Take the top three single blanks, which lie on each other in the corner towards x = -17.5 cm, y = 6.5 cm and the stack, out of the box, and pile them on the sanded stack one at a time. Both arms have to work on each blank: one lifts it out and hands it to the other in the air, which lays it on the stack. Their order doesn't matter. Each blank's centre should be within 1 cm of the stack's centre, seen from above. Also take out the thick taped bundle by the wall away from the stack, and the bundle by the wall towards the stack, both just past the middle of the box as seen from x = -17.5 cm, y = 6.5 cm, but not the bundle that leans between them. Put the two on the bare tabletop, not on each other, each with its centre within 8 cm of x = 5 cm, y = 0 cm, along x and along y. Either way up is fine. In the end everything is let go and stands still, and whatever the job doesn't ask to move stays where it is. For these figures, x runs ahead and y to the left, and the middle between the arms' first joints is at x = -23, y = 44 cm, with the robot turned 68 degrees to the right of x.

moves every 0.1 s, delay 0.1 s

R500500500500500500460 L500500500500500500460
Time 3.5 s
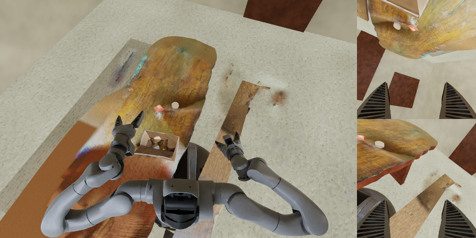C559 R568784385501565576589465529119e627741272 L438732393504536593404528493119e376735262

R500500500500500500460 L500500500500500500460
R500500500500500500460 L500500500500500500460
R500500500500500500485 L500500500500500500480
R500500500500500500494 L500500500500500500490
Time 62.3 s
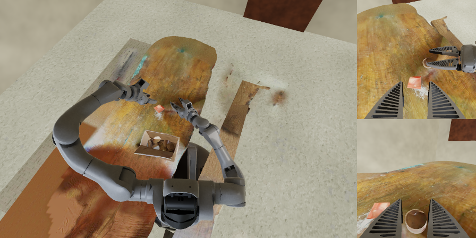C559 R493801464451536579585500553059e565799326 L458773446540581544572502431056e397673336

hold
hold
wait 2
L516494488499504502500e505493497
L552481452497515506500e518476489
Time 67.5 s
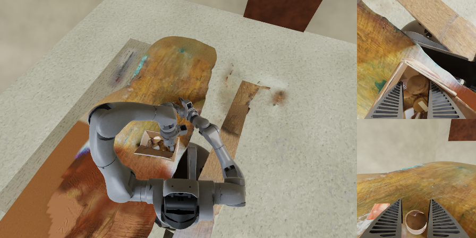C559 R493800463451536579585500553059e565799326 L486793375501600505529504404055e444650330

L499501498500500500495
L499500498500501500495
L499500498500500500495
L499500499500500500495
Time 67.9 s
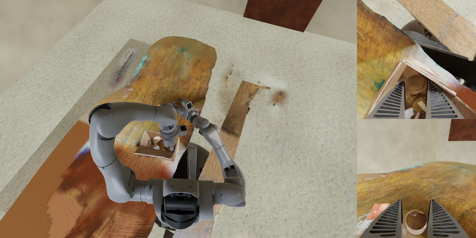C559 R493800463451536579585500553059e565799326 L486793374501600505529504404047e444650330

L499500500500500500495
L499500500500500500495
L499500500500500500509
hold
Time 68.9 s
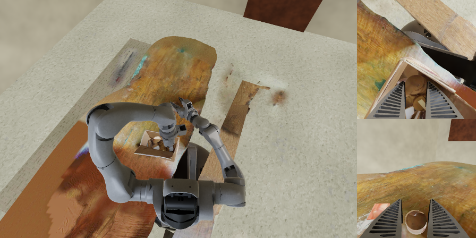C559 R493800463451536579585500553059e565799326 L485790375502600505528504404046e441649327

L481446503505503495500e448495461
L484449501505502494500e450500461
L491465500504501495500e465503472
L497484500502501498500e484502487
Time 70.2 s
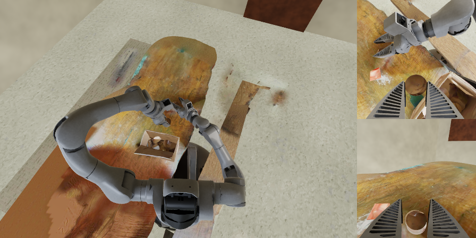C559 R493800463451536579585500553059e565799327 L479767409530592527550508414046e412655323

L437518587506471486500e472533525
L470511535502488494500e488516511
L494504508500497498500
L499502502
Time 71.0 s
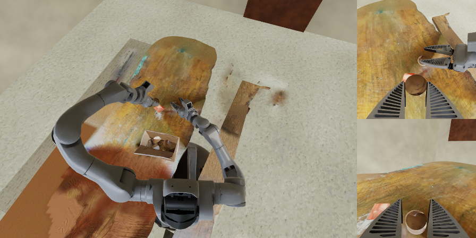C559 R493800463451536579585500553059e565799327 L463771439535583543575503434046e402666333

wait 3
R494493498503498496500e503498503
R479476491512492488500e511495508
R462458479522486480500e521491512
R454451466528482476500e528487514
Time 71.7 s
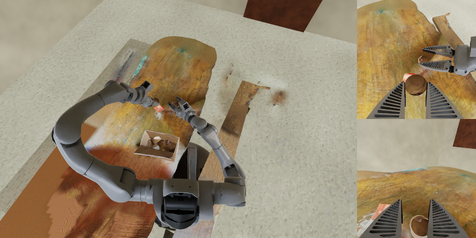C559 R486795460449534579580484558059e568797328 L462771440535583543576503435046e402666333

R456455459529482477500e531485514
R466467459524485481500e528485512
R481480472515490487500e519489509
R494491490506496494500e508494505
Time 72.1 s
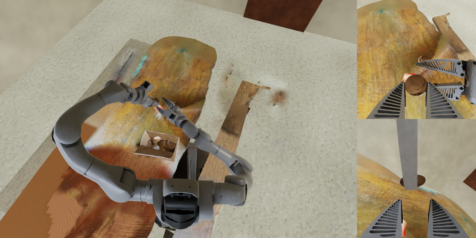C559 R468780445440524576554442561059e578793332 L462771440535583543576503435046e402666333

R500498499
hold
hold
hold
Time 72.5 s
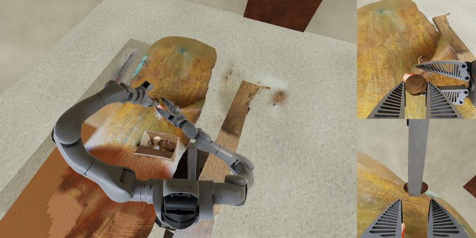C559 R468779443439524575551439560059e579791334 L462771440535583543576503435046e402666333

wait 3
R493491497e494499504
R482473489501500501500e480497514
R479466486e477496516
R488479493e486497510
R497492499
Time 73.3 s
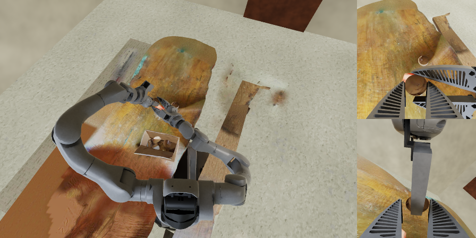C559 R462772440439524575551438560059e574791338 L462771440535583543576503435046e402666333

hold
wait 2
R500499501500501500495
R500499501500501500495
R499499500500500500495
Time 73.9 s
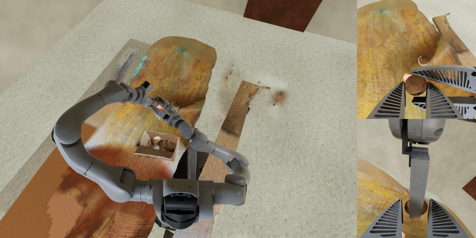C559 R462770440439523576551438560056e573790339 L462771440535583543576503435046e402666333

R500500500500500500495
R500500500500500500495
R500500500500500500495
R500500500500500500495
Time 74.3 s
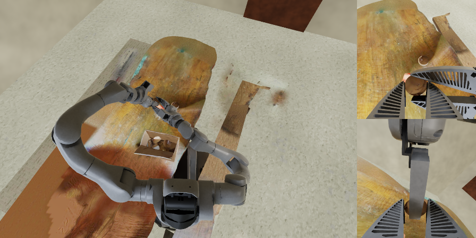C559 R462770440439523576551438560049e573790339 L462771440535583543576503435046e402666333

R500500500500500500495
R500500500500500500495
R500500500500500500509
L500500500500500500514
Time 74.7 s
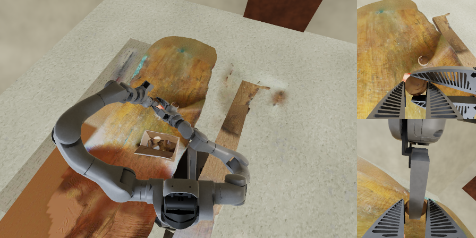C559 R462770440439523576551438560048e573790339 L462771440535583543576503435046e402666333

L500500500500500500510
hold
hold
hold
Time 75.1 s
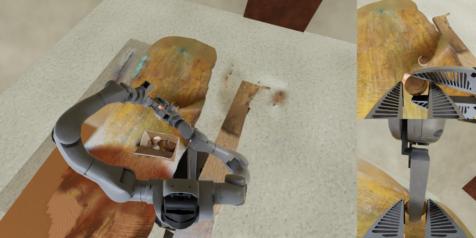C559 R462770440439523576551438560048e573790339 L462771440535583543576503435056e402666333

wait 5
R505509504e507502494
R516525512e520505484
R522532514e523506481
R514522507e514503488
R505509502
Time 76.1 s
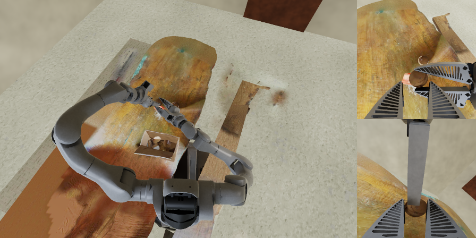C559 R466777443439523576551438560048e579791334 L462771440535583543576502435056e402666333

R502503501
R501503501
R501502500
R501502500
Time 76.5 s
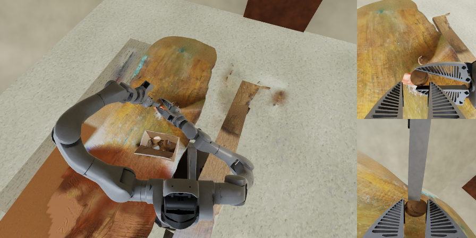C559 R467778443439523576551438560048e579792333 L462771440535583543576502435056e402666333

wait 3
R504504506497502503500e497502498
R515512521490506509500e489507494
R528526536482512517500e479513488
R540542542475516523500e473516482
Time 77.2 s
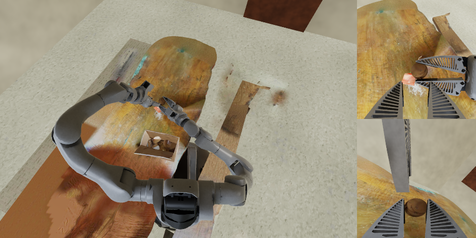C559 R473781450442524578561449561048e577793332 L462771440535583543576502435056e402666333

R546554537472517525500e473516480
R542556526475515522500e477513481
R526542512484510514500e484509486
R509520502493504506500e493504493
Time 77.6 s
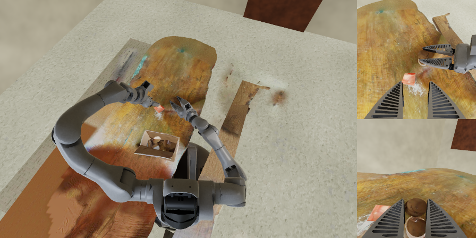C559 R492799464451533581584493554048e568799326 L462771440535583543576502435056e402666333

R500505499
hold
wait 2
R499506501499500500500
R499512501498500500500
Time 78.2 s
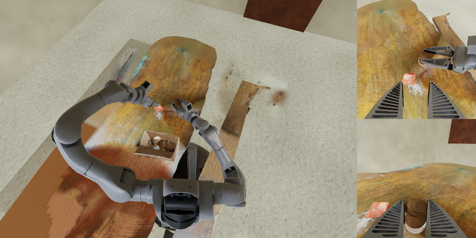C559 R493802464451534580585498553048e566800325 L462771440535583543576502435056e402666333

R498514500497500500500
R496513498
R496513498
R497510498
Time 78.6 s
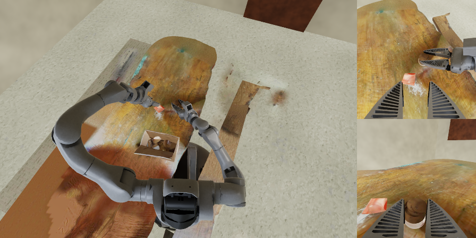C559 R493807464452536580585500552048e566800324 L462771440535583543576502435056e402666333

R499507499
R500504499
R500504499
R499503499501499499514
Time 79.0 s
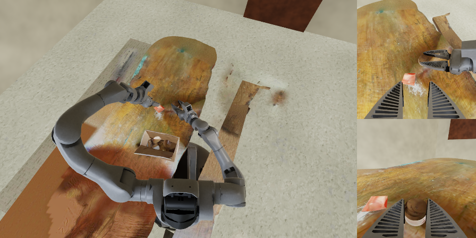C559 R493809464451536580585500552048e566800323 L462771440535583543576502435056e402666333

R499502499501499499508
hold
hold
hold
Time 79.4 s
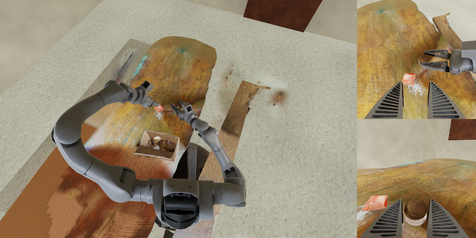C559 R492809464451536580585500553057e566800323 L462771440535583543576502435056e402666333

hold
R500497500
R500492500
R500486500
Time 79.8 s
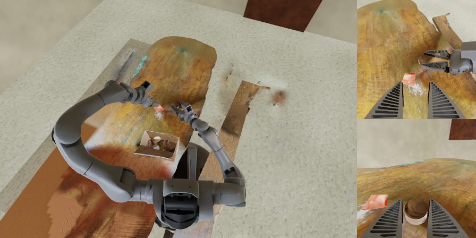C559 R492809464451536579585499553057e566800323 L462771440535583543576502435056e402666333

R501481502
R500480502
R500479502
R500479502
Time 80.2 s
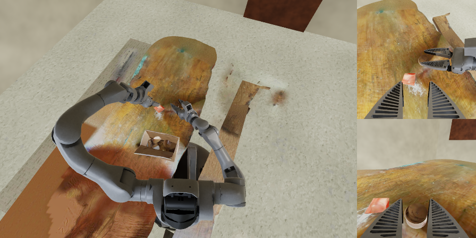C559 R492805463451537579585499553057e566799325 L462771440535583543576502435056e402666333

R500483502
R499490502
R500494502
R500495501
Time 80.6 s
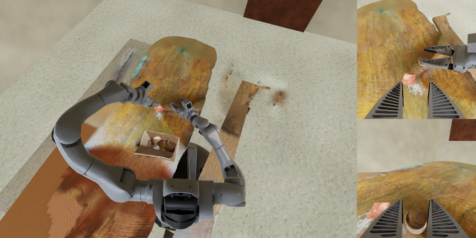C559 R492801464451536579585499553057e565799327 L462771440535583543576502435056e402666333

R500495501
R500495501
R500495502
R500496501
R500498501
hold
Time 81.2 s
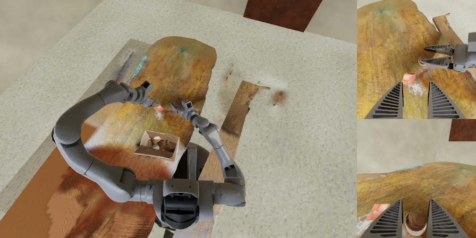C559 R492800464451536579585499553057e565798327 L462771440535583543576502435056e402666333

hold
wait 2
L501500497499500500500e503498500
L503501487496501502500e510491499
L505501472492501504500e521483496
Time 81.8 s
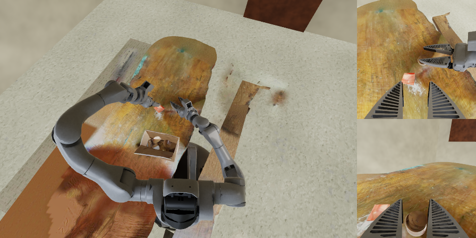C559 R492799464451536579585499553057e565798327 L463771438534584542576502435056e404665333

L505500458488501506500e531475492
L503498449486500508500e540471488
L499495442486498510500e548469483
L496491437485496511500e554470477
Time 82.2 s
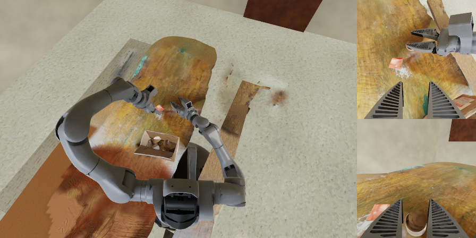C559 R492799464451536579585499553057e565798327 L465771420527592526576496435056e416656329

L494488434485493511500e559474474
L493485437486491510500e560480471
L495484441488489509500e559486470
L498484448490487508500e556492471
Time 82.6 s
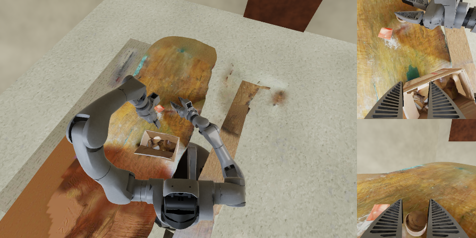C559 R492799464451536579585499553057e565798327 L464767394514599508583493445056e438647319

L499485456492488506500e550498474
L501487465494489504500e541501477
L502490475497491503500e531503482
L501494485498494502500e519502488
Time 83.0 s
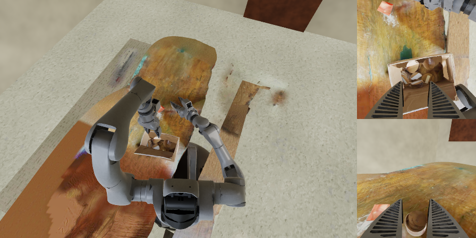C559 R492799464451536579585499553057e565798327 L465762378507600500591493460056e456645309

L499497492e508501495
L499499497
hold
hold
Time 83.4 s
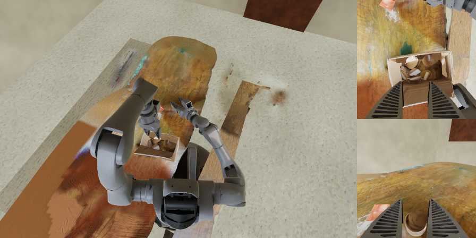C559 R492799464451536579585499553057e565798327 L465761375505600499593494463056e460646307

L500499498
L500499498
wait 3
L499508499498499501500e504502508
L499529497492495502500e513509530
L496553493486491503500e523520554
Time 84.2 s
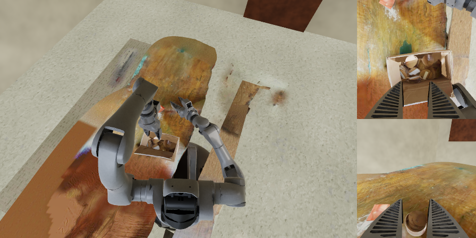C559 R492799464451536579585499553057e565798327 L465763375505600496594494466056e462647310

L494567488483490505500e529530564
L494565486484492506500e527534558
L494546488489496505500e519527539
L496522494496499503500e509513516
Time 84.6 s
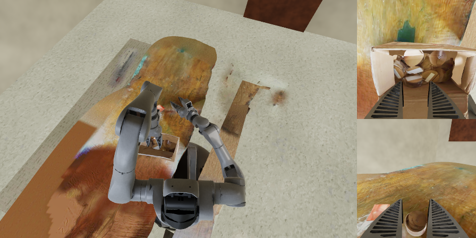C559 R492799464451536579585499553057e565798327 L464785370501597476598494480056e471657329

L499507500
L499502500
hold
hold
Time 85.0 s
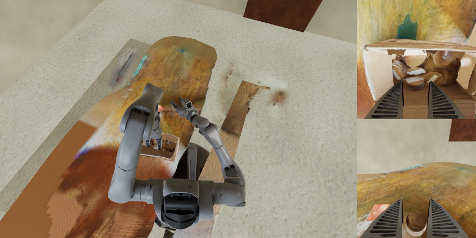C559 R492799464451536579585499553057e565798327 L463788369500597474598495481056e473659333

L499502501
hold
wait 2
L500502499
L500504498
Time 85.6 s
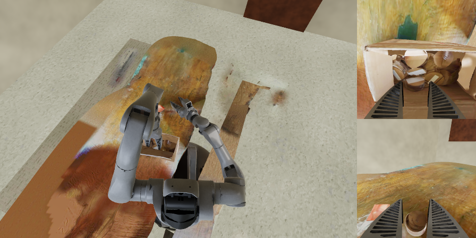C559 R492799464451536579585499553057e565798327 L463789370499597475598495481056e473659333

L500505498
L501504499e494499504
L501504499e494499503
L502504498
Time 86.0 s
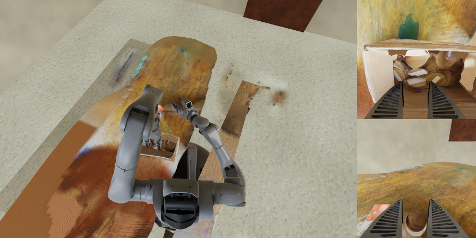C559 R492799464451536579585499553057e565798327 L462790369499597475598496481056e473659333

L503504497
L503504498
L503503498
L502503498
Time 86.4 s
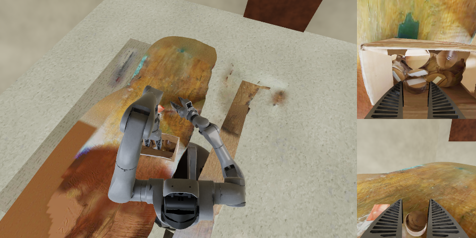C559 R492799464451536579585499553057e565798327 L462792369499597475598496481056e473660333

L502504498
L502504499
L502503499
L502503499
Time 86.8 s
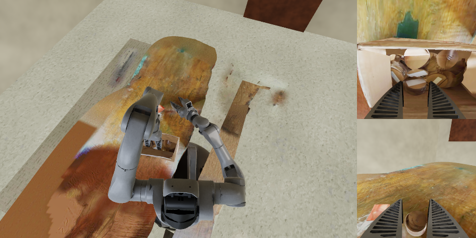C559 R492799464451536579585499553057e565798327 L462793368499597475598496480056e474660333

L501503499
L501502499499500500495
L501500500499500500495
L501499500500500500495
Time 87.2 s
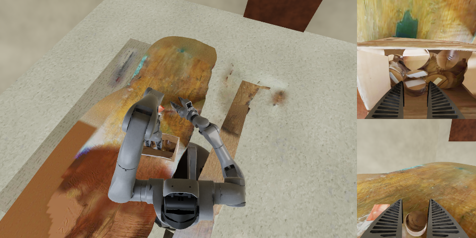C559 R492799464451536579585499553057e565798327 L463794368499597474598496480052e475661334

L500499499500500500495
L500499499500500499495
L501500499500500499495
L501500500500500500495
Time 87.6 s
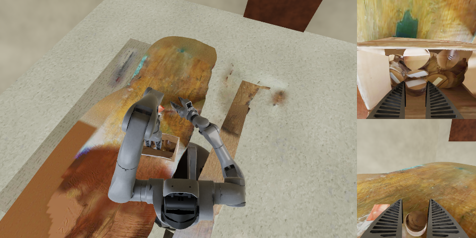C559 R492799464451536579585499553057e565798327 L462794368499597474598496480045e475661334

L501500501500500500495
L501500500500500500495
L501500500500500500495
L501500500500500500509
